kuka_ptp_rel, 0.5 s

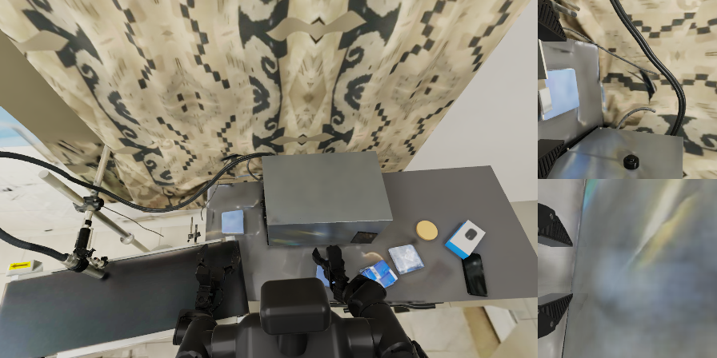R joints 35 -26 5 -147 -41 51 -34, 336 -194 47, 71 7 -70, 9 -100 0, 57. L joints 48 14 9 -142 14 14 -4, 368 228 145, 95 -16 -28, -16 -99 0, 108. Camera 6 36 1298, 49 -1 -87, -7 -100 -2

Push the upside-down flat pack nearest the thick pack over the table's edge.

R: PTP_REL {A1 3.19, A2 -1.24, A3 1.47, A4 1.81, A5 3.14, A6 -5.17, A7 1.70}
R: GRIP(56.3)
